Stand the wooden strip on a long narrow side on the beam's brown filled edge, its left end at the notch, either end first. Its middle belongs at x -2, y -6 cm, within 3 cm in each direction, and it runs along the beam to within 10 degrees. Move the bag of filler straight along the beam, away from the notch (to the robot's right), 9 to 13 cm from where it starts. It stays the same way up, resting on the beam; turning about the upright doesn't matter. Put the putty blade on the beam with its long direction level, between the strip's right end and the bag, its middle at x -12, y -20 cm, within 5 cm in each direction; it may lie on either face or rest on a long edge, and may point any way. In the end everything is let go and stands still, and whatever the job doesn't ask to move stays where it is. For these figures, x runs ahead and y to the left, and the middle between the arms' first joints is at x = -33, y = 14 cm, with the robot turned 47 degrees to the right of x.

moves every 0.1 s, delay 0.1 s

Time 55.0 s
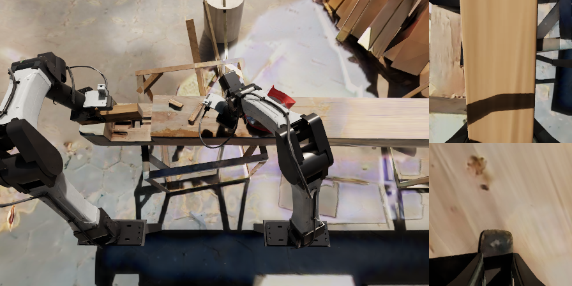C571 R513703337472595511542501591023 L411681331534594502510498400031

R501505498
R502505498
R502505497
R503505496
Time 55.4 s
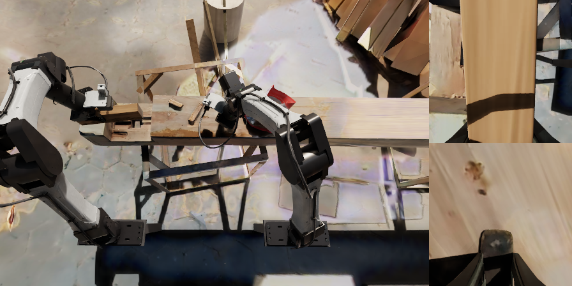C571 R513703338472595513542501591023 L411681331534594502510498400031

R503505496
R503505496
R503505496
R503505496
R503505496499498499517
R503505496499498499517
R503505495499498499511
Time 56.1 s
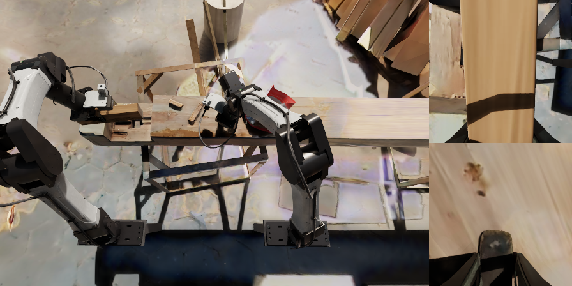C571 R512703339471595514542500591039 L411681331534594502510498400031

R504505494498498498500
R504505493498498498500
R504505493498498498500
R504505493498498498500
R504505493498498498500
R504490492498498498500
R504476491498498498500
R504461490 L510501500
R504447491500500499500 L519501499500501500490
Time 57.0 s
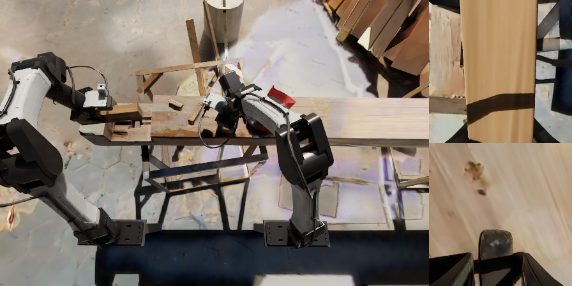C571 R513703336473596510542503591039 L411681331534594502510498400031

R502434494503501501500 L526502498
R500438499506500502500 L523501498
R504440497507505502500 L528497499501501500490
R509445493507510502500 L533494500503500500490
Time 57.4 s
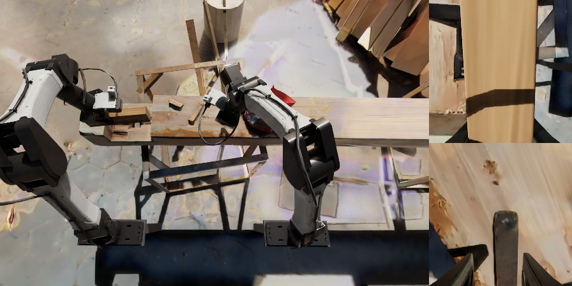C571 R514691336473596511543502590039 L419684331534594498507495400031

R513445489507514502500 L541494499503501500490
R515449488508516502500 L547493498504501500490
R515454489508517503500 L547492500504500500490
R515461490508518503500 L545492501504499500490
